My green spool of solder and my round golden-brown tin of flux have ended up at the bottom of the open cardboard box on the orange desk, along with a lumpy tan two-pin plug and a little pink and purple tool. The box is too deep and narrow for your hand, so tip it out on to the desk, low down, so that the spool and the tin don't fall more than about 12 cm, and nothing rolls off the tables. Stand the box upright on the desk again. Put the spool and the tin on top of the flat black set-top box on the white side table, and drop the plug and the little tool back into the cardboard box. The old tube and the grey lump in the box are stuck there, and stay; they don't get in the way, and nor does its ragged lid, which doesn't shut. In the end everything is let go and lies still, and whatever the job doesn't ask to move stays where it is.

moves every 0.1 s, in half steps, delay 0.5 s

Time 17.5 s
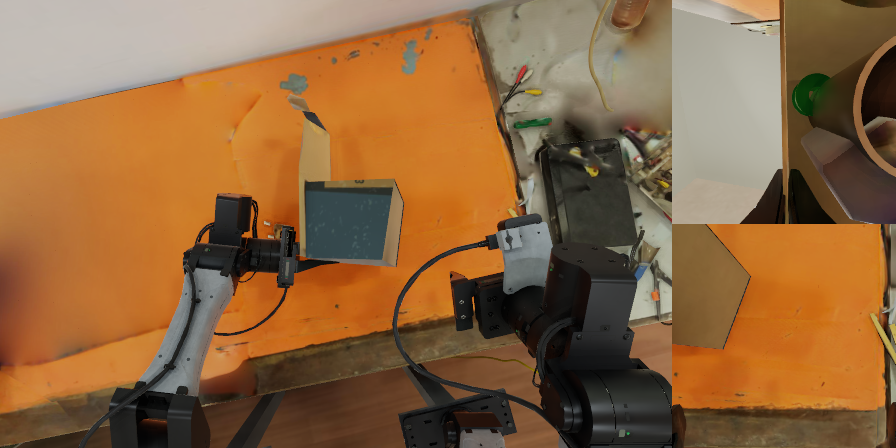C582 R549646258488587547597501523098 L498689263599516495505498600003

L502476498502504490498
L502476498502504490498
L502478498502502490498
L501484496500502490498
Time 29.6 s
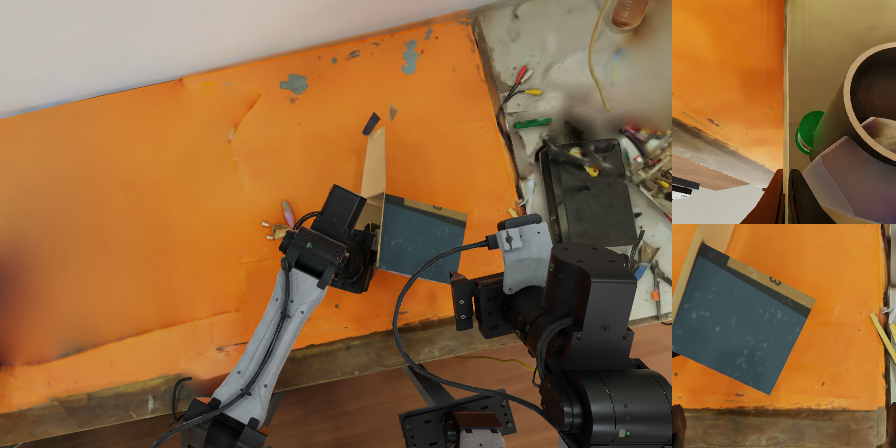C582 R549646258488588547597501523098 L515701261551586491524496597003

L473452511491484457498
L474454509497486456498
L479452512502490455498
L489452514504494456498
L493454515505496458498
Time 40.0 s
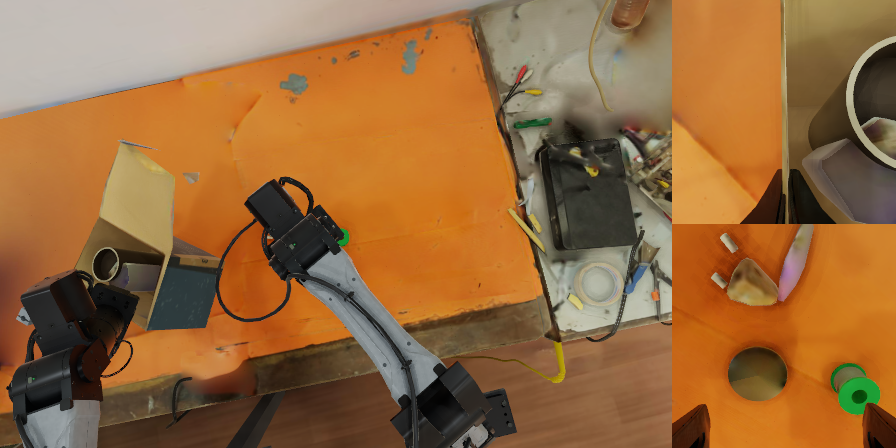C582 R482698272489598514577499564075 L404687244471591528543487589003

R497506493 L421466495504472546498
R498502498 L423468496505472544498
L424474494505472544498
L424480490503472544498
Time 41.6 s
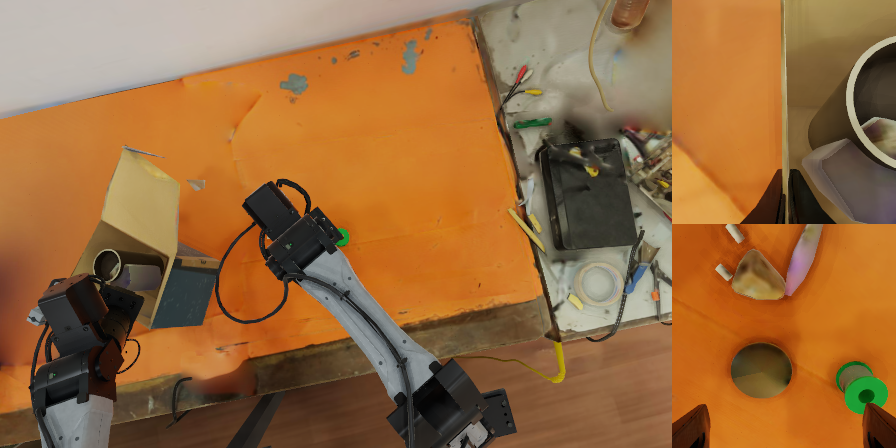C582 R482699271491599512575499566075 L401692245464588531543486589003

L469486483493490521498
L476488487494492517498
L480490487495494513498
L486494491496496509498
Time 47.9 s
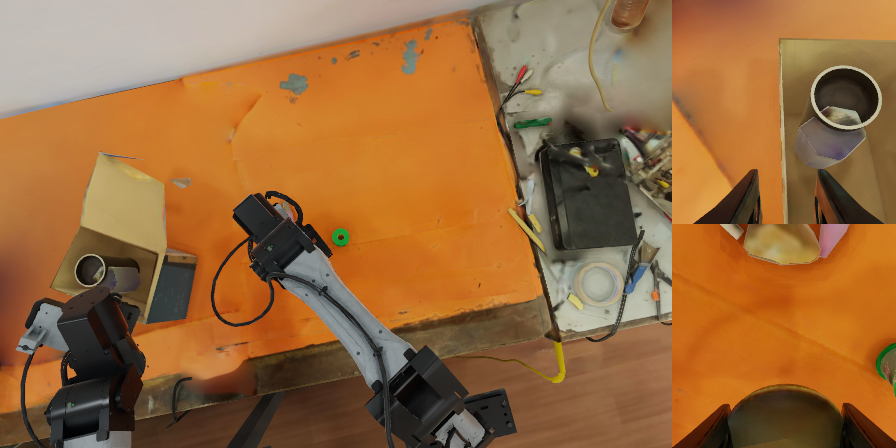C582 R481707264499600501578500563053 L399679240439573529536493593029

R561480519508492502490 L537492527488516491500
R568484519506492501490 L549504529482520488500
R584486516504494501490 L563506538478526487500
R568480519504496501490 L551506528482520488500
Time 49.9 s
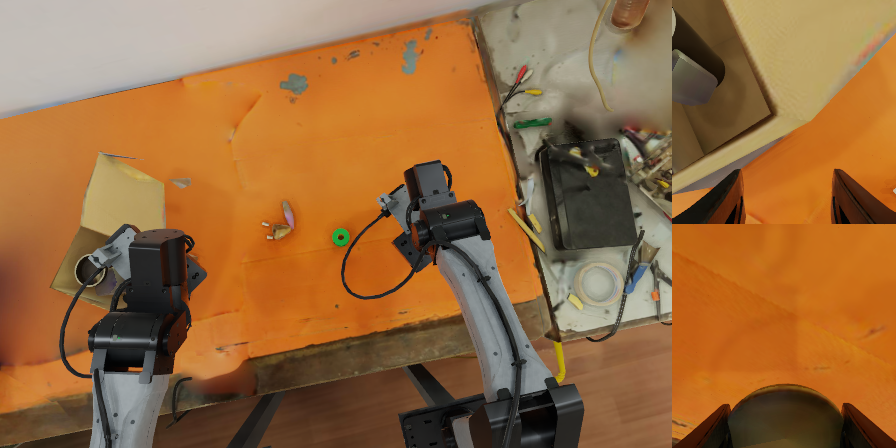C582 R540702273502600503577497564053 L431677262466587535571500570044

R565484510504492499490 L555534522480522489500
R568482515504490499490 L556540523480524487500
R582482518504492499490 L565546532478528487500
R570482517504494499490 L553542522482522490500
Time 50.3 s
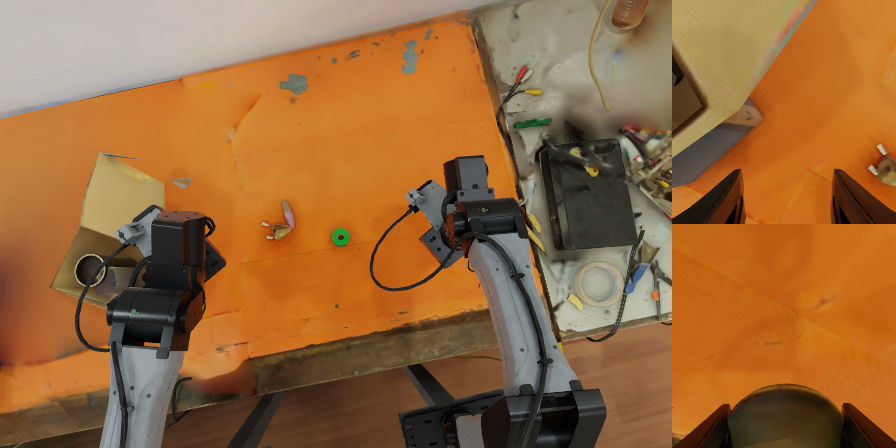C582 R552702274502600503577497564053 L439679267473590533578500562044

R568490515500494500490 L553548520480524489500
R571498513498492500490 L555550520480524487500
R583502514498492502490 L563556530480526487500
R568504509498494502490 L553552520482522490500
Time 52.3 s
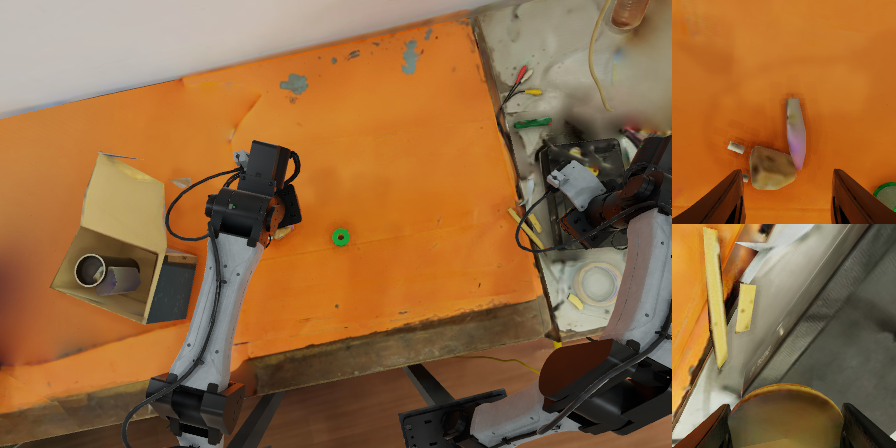C582 R609698284507599508573489567053 L469701288501598519597495524044

R530528494496496509490 L509526488488504497500
R514536493496496509490 L506524489490502498500
R508540493496496507490 L506516493492502498500
R509542498498498508490 L503504497
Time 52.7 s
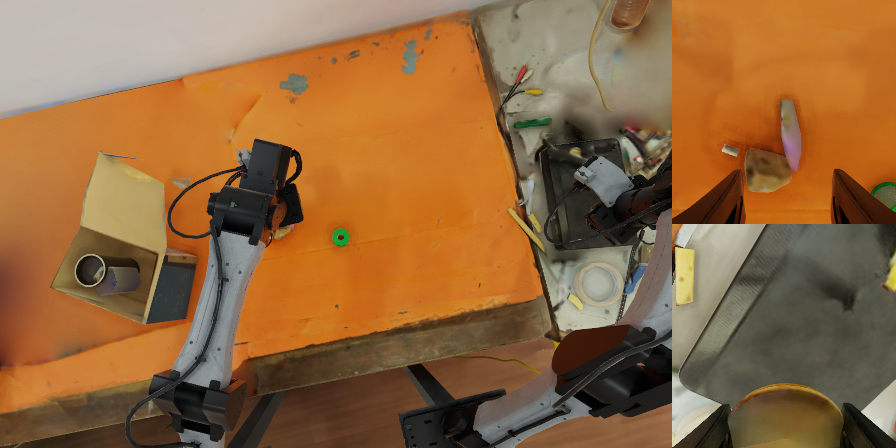C582 R621699286508599509573488568053 L470701288501598519597494523044

R509542498498498508490
R509538498498500508490
R507538497498500508490
R503538497498500508490
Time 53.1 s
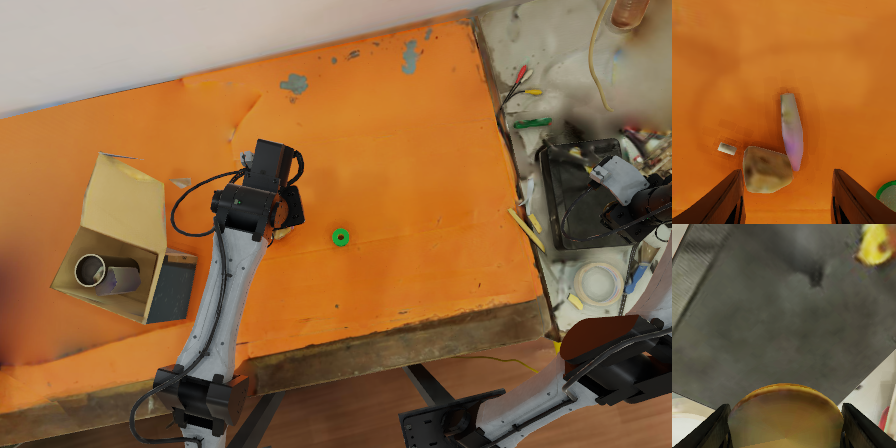C582 R625701286507599508572489568053 L471705287502599514597495522044

R501540496498500508490
R501540494498500508490
R503534497498500508490
R503528497498500508490
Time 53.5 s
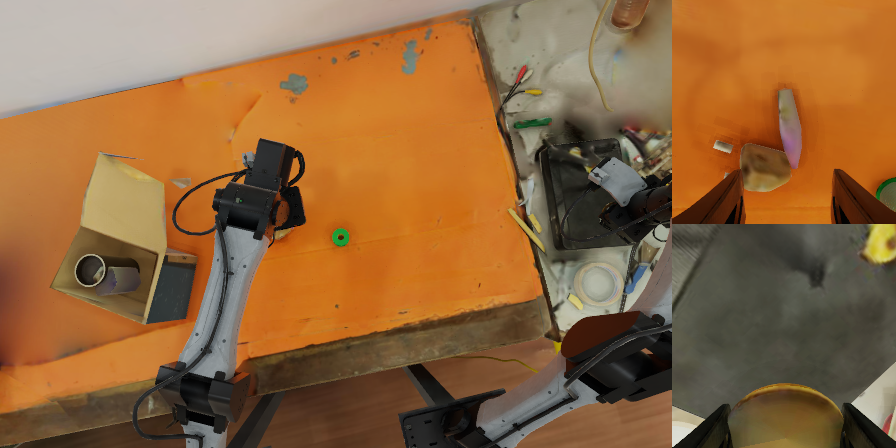C582 R626703286508599508572489569053 L471705287502599513598495522044

R503524497498500508490
R503520497498500508490
R503518497501500506490
R503518497501500506490
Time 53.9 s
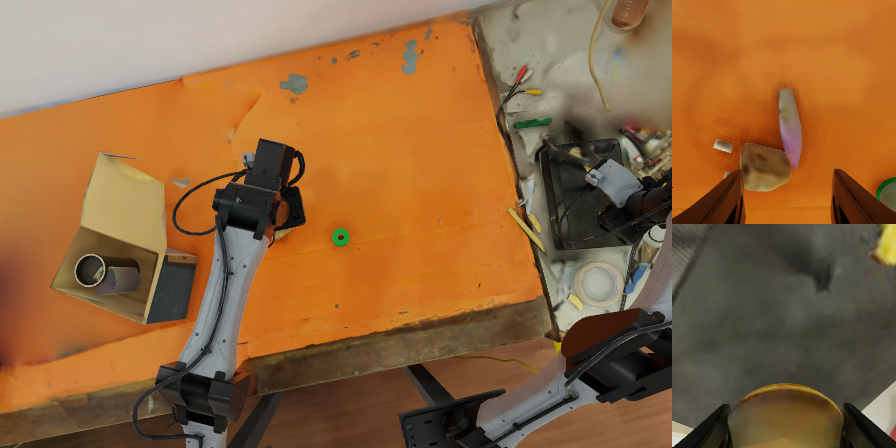C582 R626706286507599507572490569053 L471705287502599513598495522044

R502514498
R498512498
R496508499
R496502499
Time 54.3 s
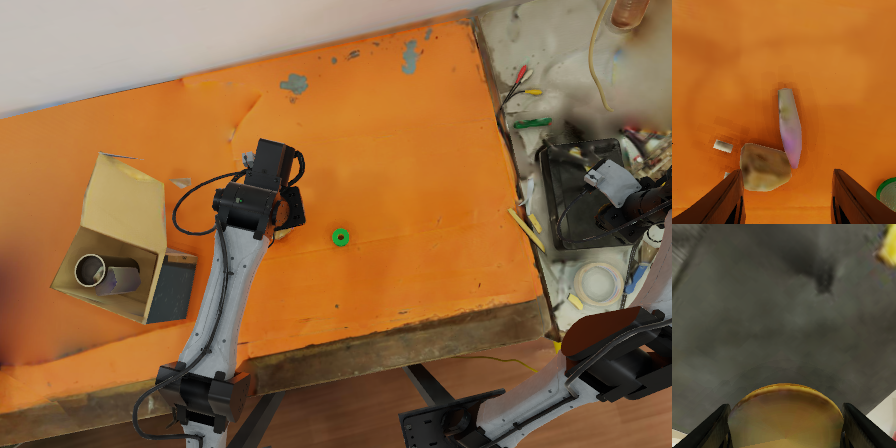C582 R626707286507600507572490569053 L471705287502599513598495522044

hold
hold
hold
hold
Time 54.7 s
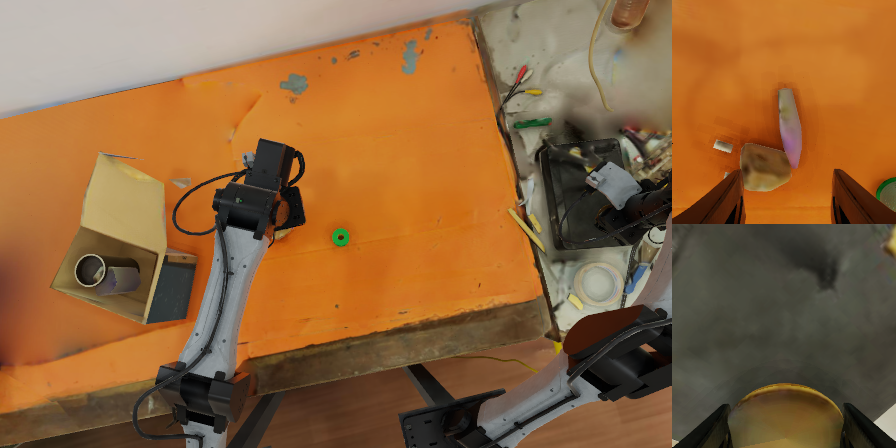C582 R627709286505600507572492569053 L471705287502599513598495522044

hold
R500496502
R502496502
R502496502500500500518 L505524507502500500491
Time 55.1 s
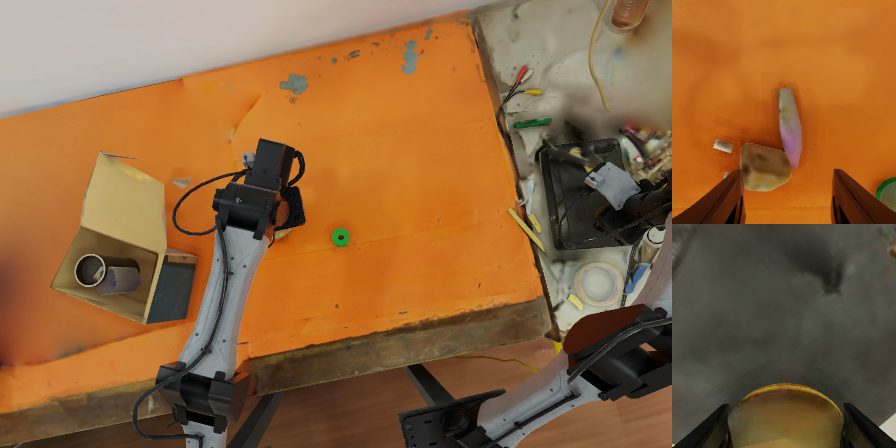C582 R626710286504600507572492569053 L471705287502599513598495522044

R502496500500500500518 L508552512502500500491
R500496502500500500516 L509578516500500500495
R500496502 L509592514
R500476502 L509582516
R500458500 L506578510
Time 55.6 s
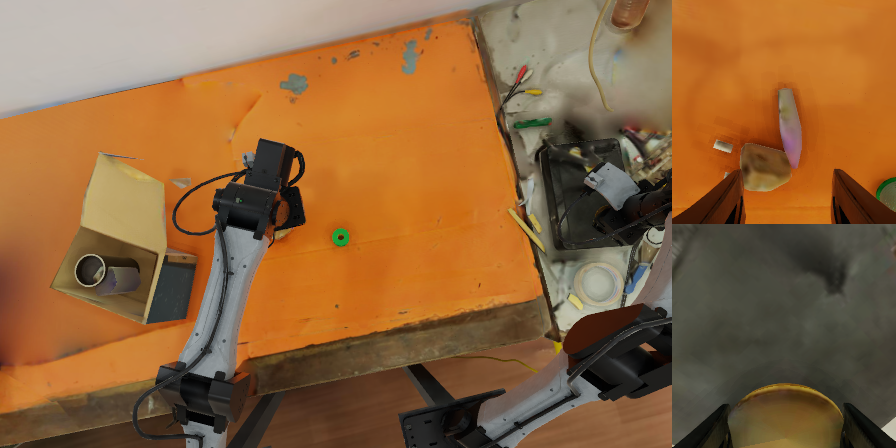C582 R626710286504600507572492569054 L471705287502599514598495522040

R500436498 L505558503
R496428491 L504542499
R491452486493500505500 L505534497
R485486482490500506500 L504532493
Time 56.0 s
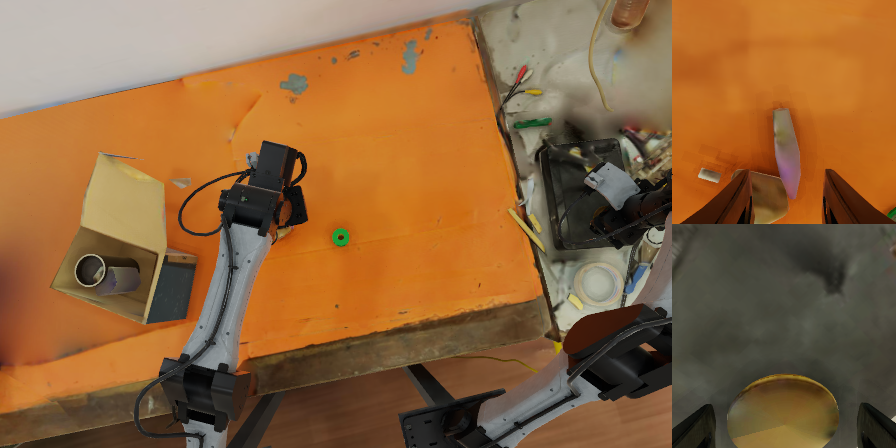C582 R627709286504600507572492569069 L471713289503599515597494521036

R484514480488500508500 L502532490
R489524483488500508500 L502532490494500501500
R494522489490500506500 L502524492
R496520491493500505500 L501512496498500500464
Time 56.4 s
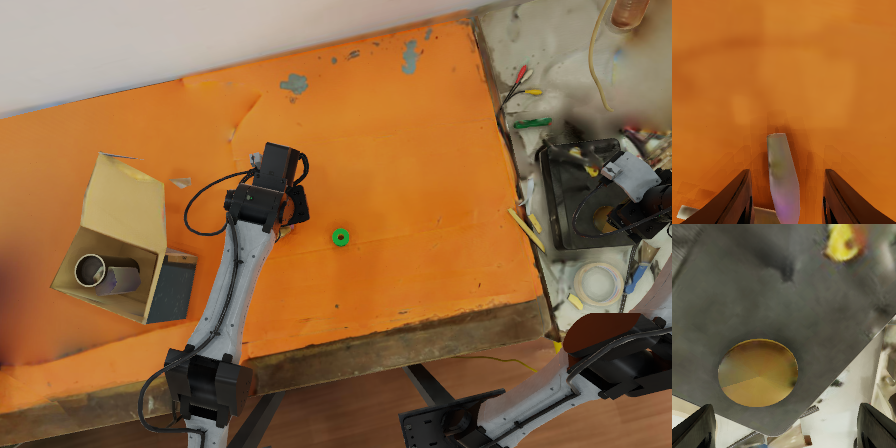C582 R628695288508599513572486568069 L472716291503599516597494521036

R499514496 L500500500500498500464
R498508498 L502498500500498500486
R498506498 L500498500500498500486
R498506498 L500498500500500500486
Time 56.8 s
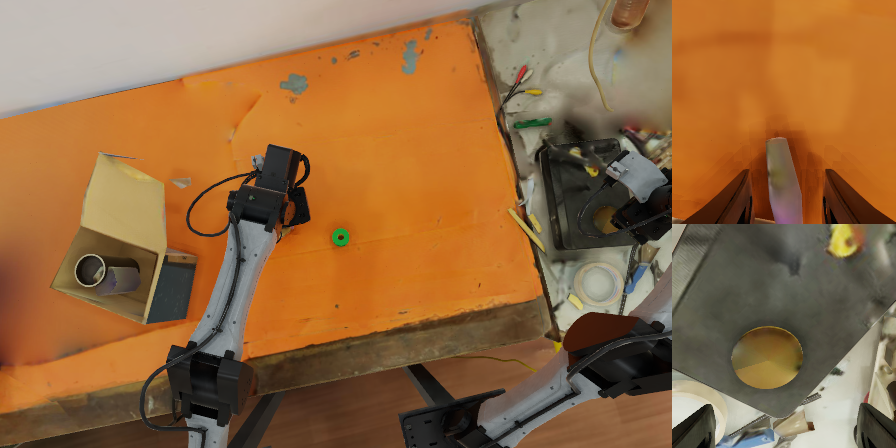C582 R627695286505599509572490569069 L472720289502599514598495521036

R500506498 L501476496
R500506498 L500456492
R500504498 L500454492
L499440494
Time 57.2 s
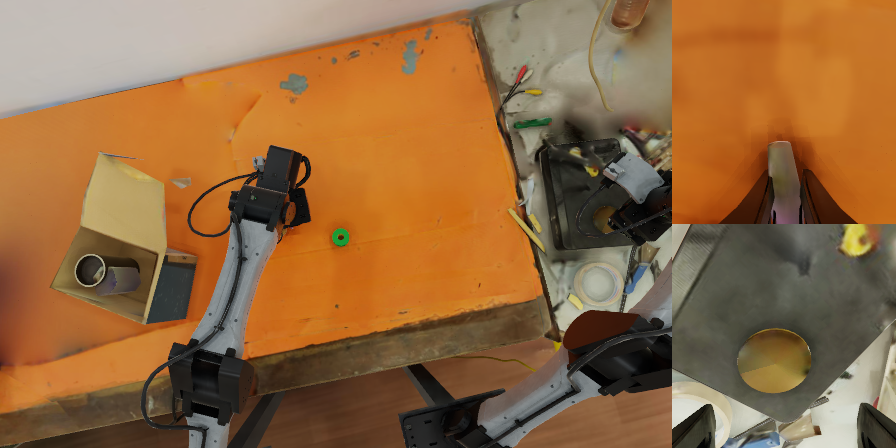C582 R627696286504600508572491569069 L472721290502599514598495522015

L498432498
L498428498
L498430498
L498430498
L498430498507500497490
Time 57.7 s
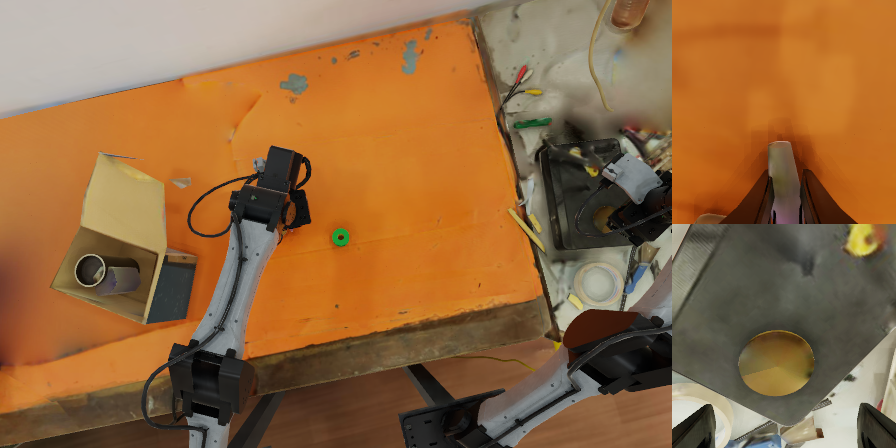C582 R627697286504600507572492569069 L472720288502599512598496521015

L498432498507500497490
L498434498507500497490
L498428500509500498490
L499430504511498498490
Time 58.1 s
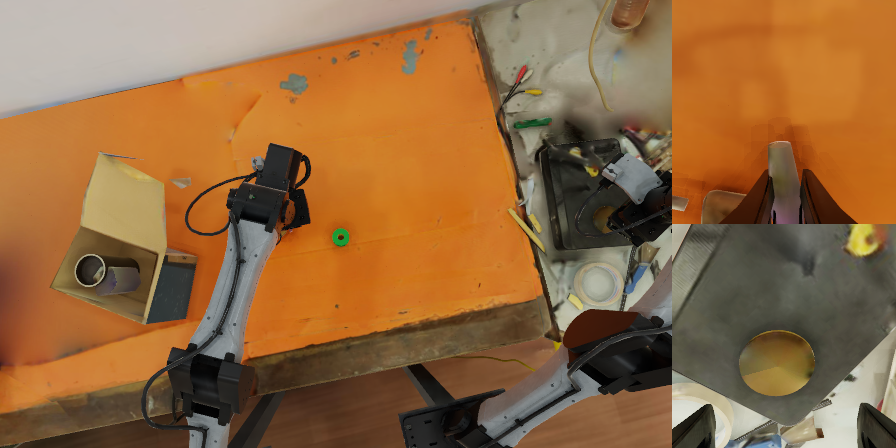C582 R627697286504600507572492569069 L472716287501599511598496521015

L499436504509498498490
L499438504511500498490
L499442504511500498490
L498450502508500500490
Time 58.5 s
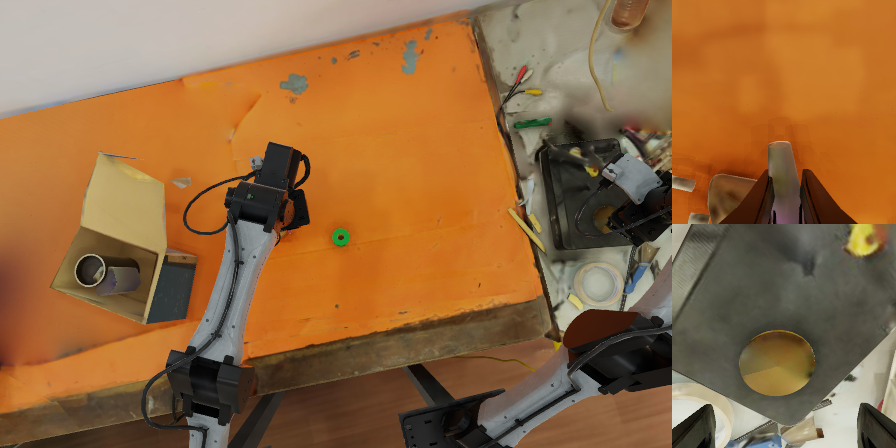C582 R627697286504600507572492569069 L472714287502600510598496521015

L498450502508500500490
L500454502508500500490
L499460504509500498490
L501474504
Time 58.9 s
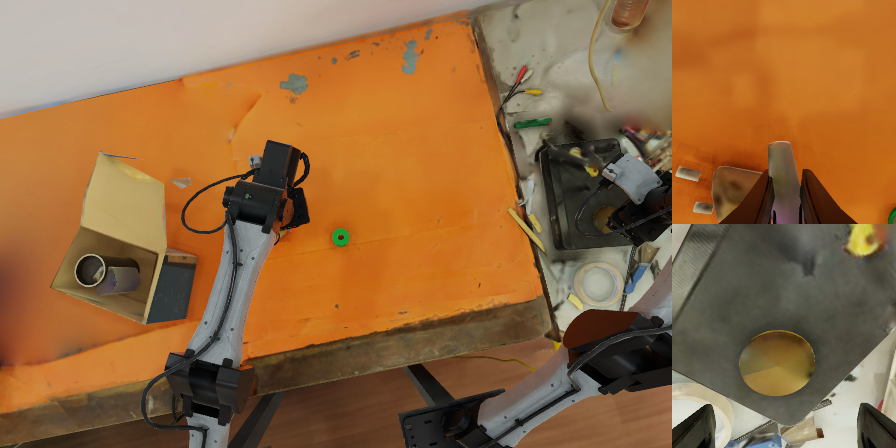C582 R627697286504600507572492569069 L472712287502599510598496522015

L500492502
L500508502
L500516502
L500514502
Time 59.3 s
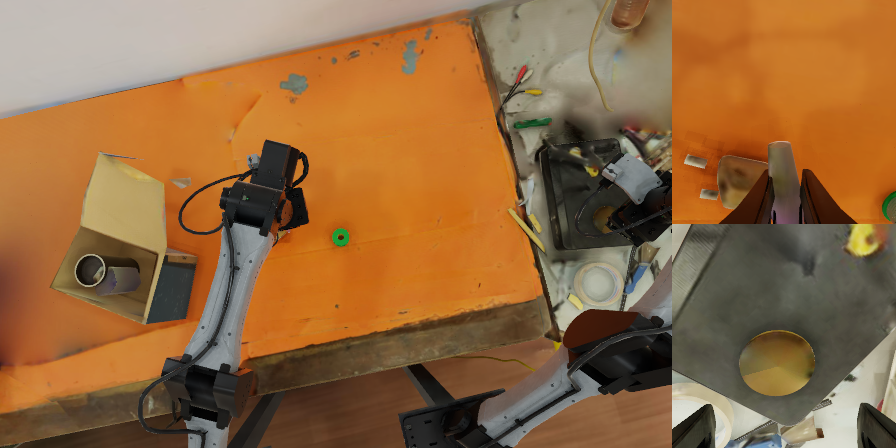C582 R627697286504600507572492569069 L472707287502599513597495522015

L500514502
L500514502
L500514502
L500514502
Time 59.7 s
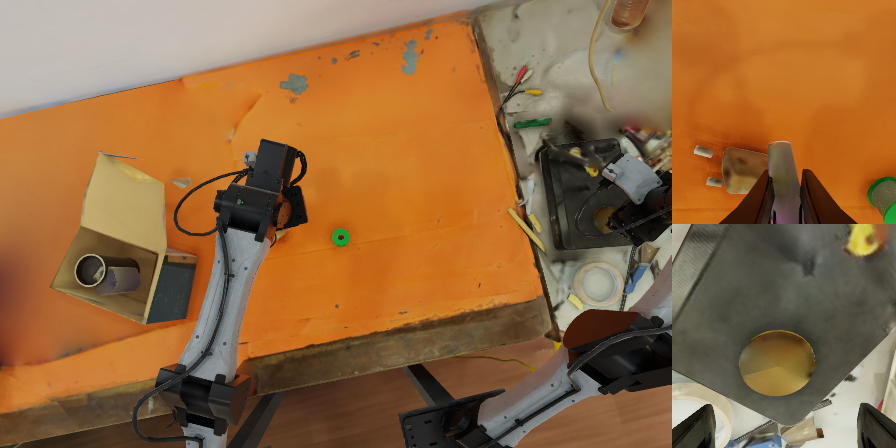C582 R627697286504600507572492569069 L472704287503599515597494522015

L498514502
L498512500
L500512500
L498510500
L498510498
L498504498
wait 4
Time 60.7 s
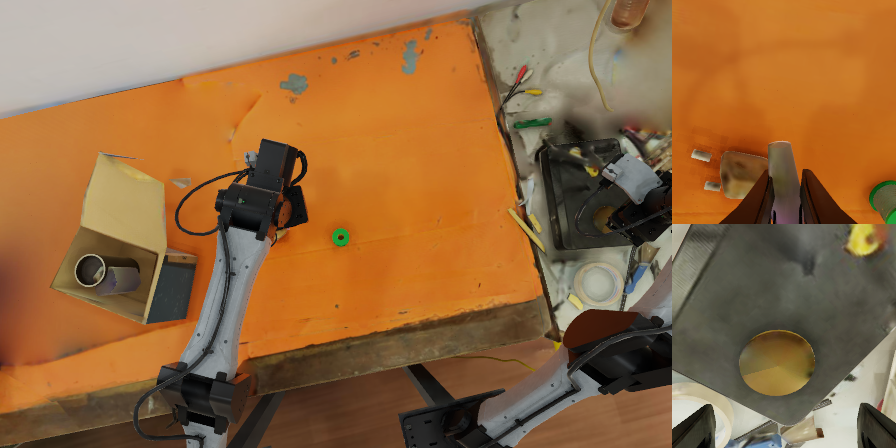C582 R627697286504600507572492569069 L472706287503599514597494522015

L500496500
L500494500
L500494500
R472502498500500500485 L494472499508500500490
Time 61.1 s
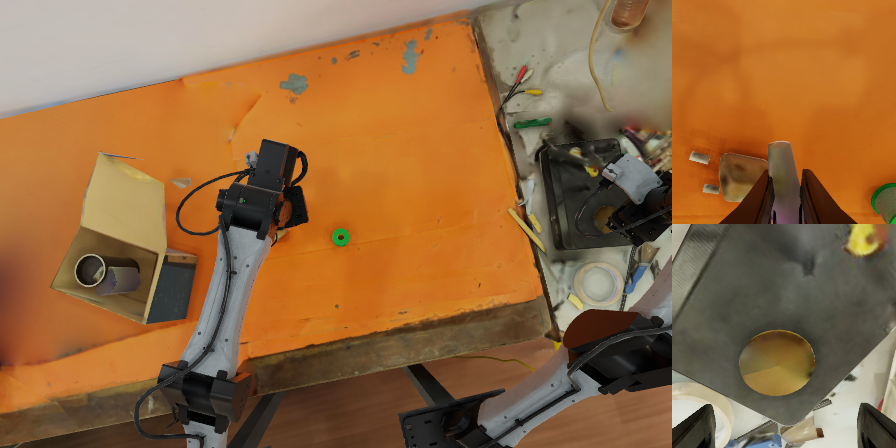C582 R627697286504600507572492569069 L472706287503599514597494522015

R446504496500500500485 L491448496515500499490
R424502494500502500492 L485416495518500500490
R414486508507502495500 L483378502525502497490
R417480515511504494500 L478362506529502500490
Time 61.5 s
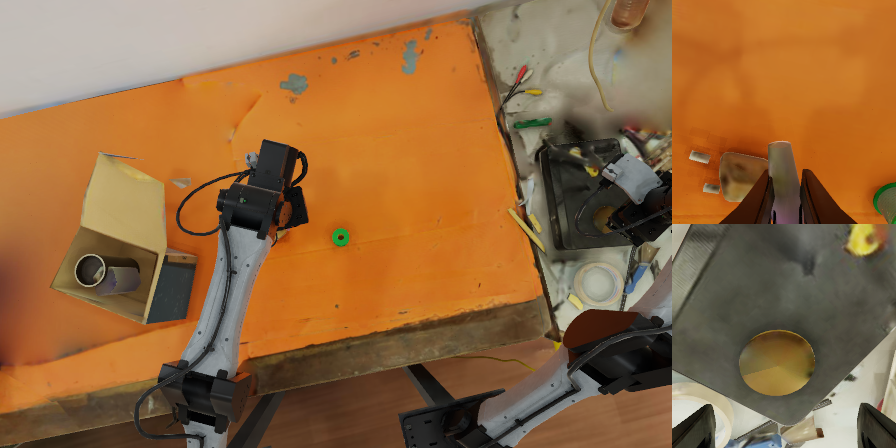C582 R627697286504600507572492569069 L472706287503599514597494522015

R446482513511506494500 L477392503520500500490
R447490509509506496500 L463404492514500503490
R439496505507508497500 L450410485509500506490
R423500497504508499500 L438402474507500508490
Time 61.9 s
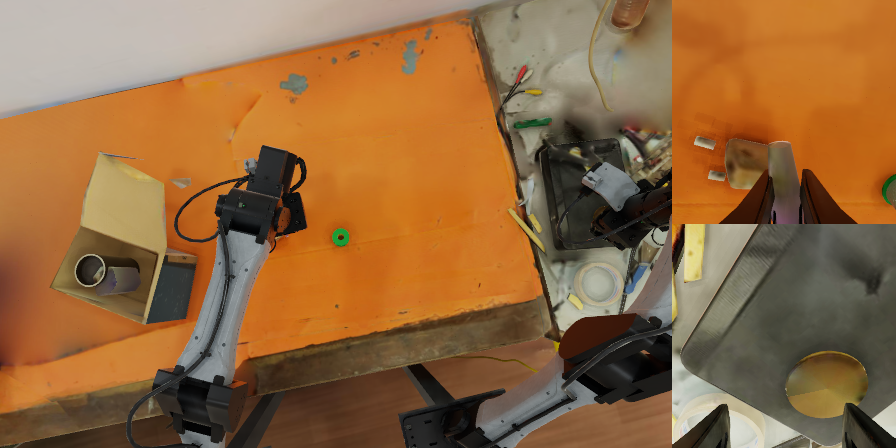C582 R618701282501600501571499570055 L471705284503599514598494521015

R438492505507506497500 L447408478508500508490
R437490507509506498500 L438418472508500508490
R438492505509508498500 L430432462508502508490
R425498498504508499500 L415442457506502510490
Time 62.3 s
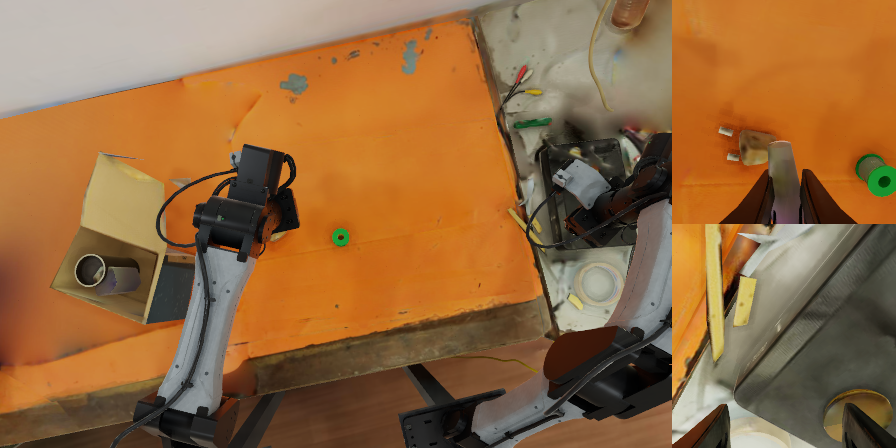C582 R606700282502600503571497570055 L468691285504598522598492520015

R438496501504506499500 L429454468507502508490
R436494502506506499500 L429460478508502508490
R434496500506508499500 L430474474506504510490
R423496496504508499500 L419478468504504509490
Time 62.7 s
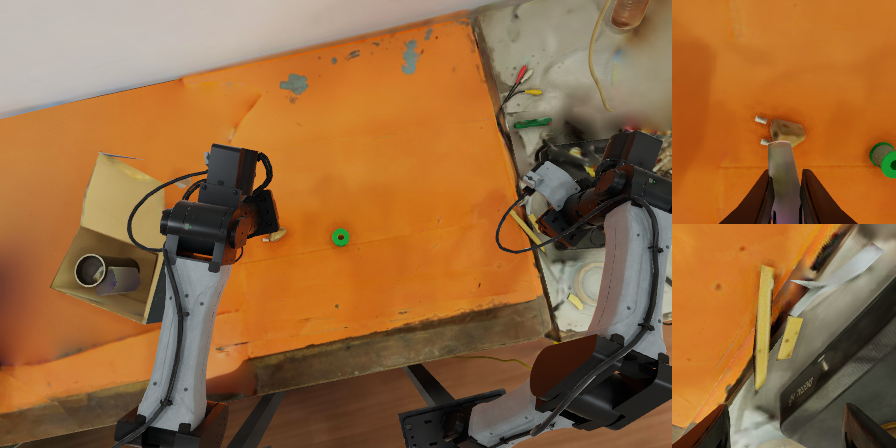C582 R594700282502600503571497570055 L461682281502597523598493520015

R436494500506506499500 L433474477507502508490
R434496500506506499500 L429468480510502508490
R433498498506508499500 L429470476510504508490
R423500496504508501500 L419474468507504508490
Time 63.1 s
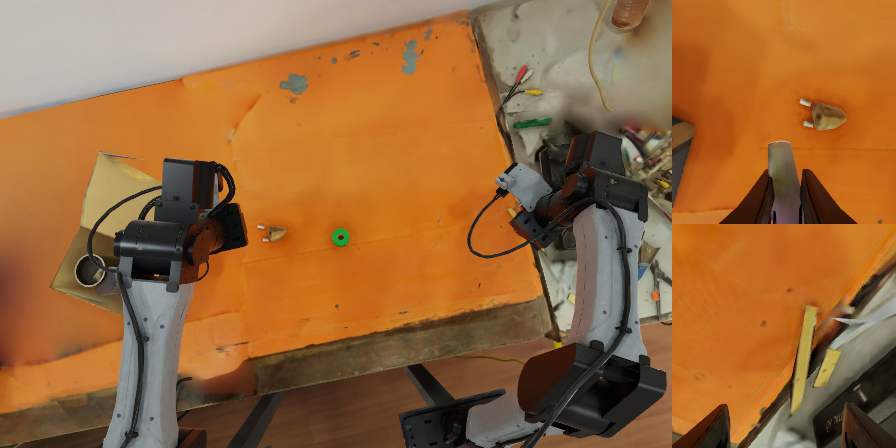C582 R583701281502600502571497570055 L449680275500598521598496521015

R437496499504506501500 L433474477508504508490
R437496499504508501500 L431474479508504508490
R434498494504510501500 L432476475507506508490
R422500491504510501500 L423476469505506507490
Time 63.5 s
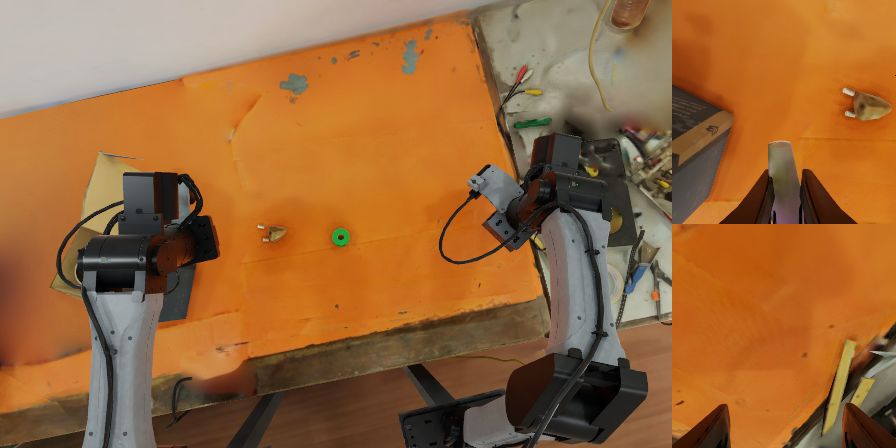C582 R572701281502600502571497570055 L439680270497598520598498521015

R434498494504506501500 L436476476507504506490
R433496496506508501500 L440484475505504505490
R431498495505508503500 L446492476503506505490
R420498493503508503500 L438498472501506504490
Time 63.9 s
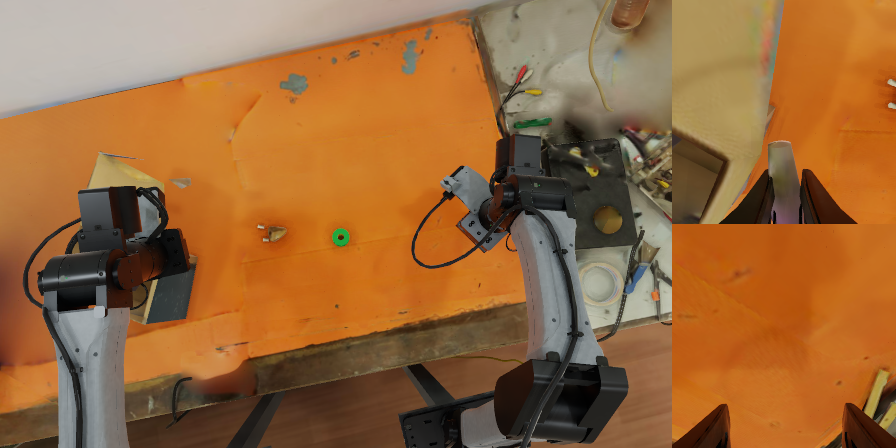C582 R561702281502600502572498570055 L428680266495598519598500521015

R436498494503506503500 L453494482503506503490
R433498496503508503500 L464494486505504503490
R431500495503510503500 L479496493508506502490
R417502496503510503500 L481502494506506501490
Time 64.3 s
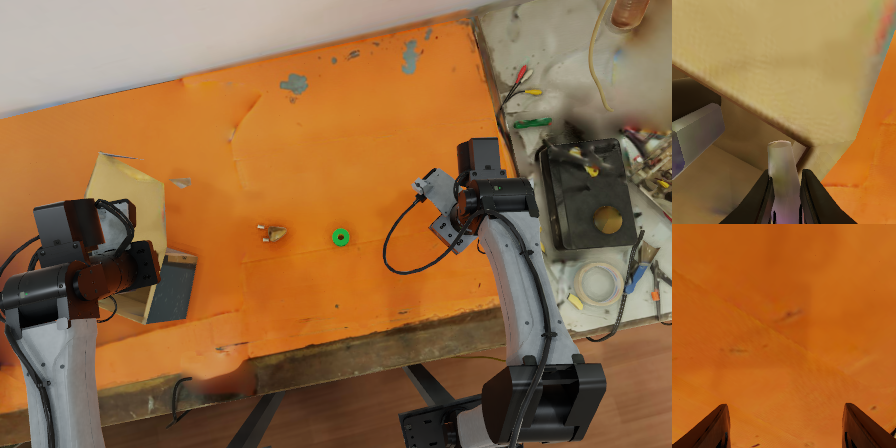C582 R550703280502600501572498570055 L417680261494598518598503521015

R435502498503506503500 L486494499508504502490
R434502502502508502500 L484488501508502502490
R430506503499510504500 L487486501510502502490
R416510502499510504500 L490488500508502502490
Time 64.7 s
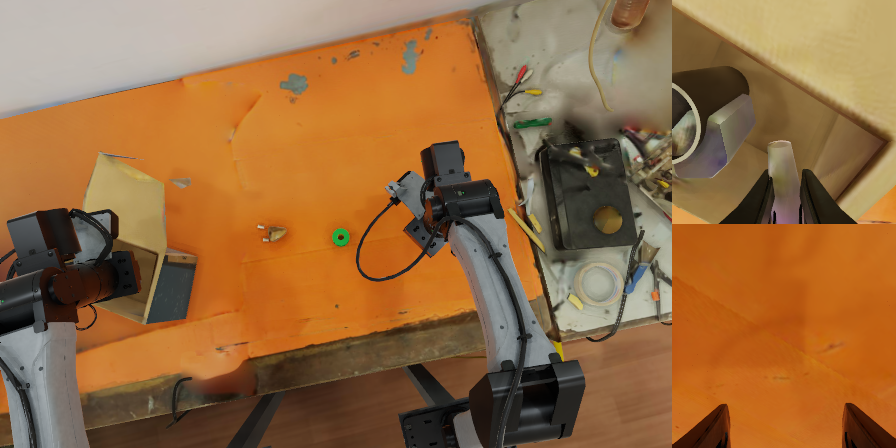C582 R540703279502600502571498570055 L410683258493599515598503521015

R431512495497506503500 L492486498508502502490
R432514491495506503500 L494480501508500502490
R432512493495508503500 L496478501508500502490
R428510494497508503500 L496478501508500502490
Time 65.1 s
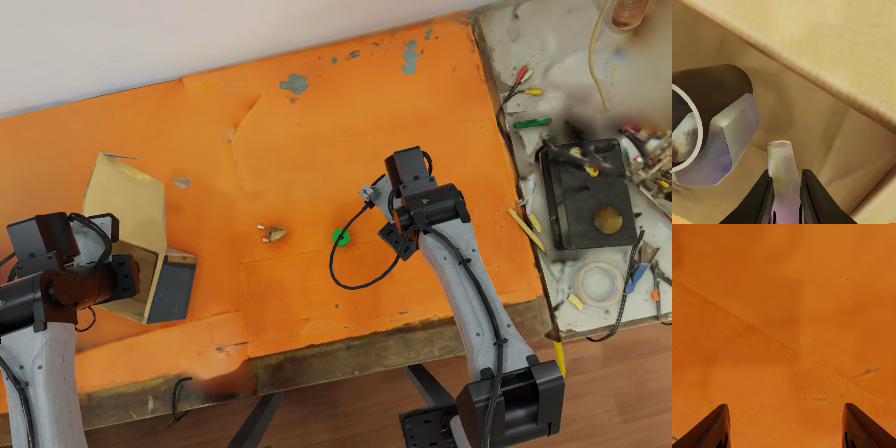C582 R528702278501600503572497569055 L408686257494599515598503520015

R430512491497506503500 L496478501508500502490
R443510490495506503500 L496478501508500502490
R454510494495508503500 L498480502508500502490
R460510495495508503500 L498486500
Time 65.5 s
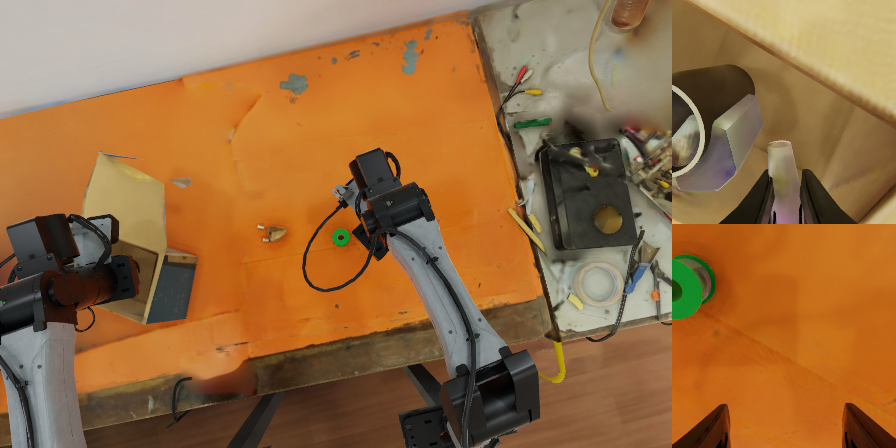C582 R518703278501600503572497570055 L407687257494599515598503519015

R465512492495506503500 L500496500
R469512493496504501500
R473512494496504501500 L500506500
R472510496
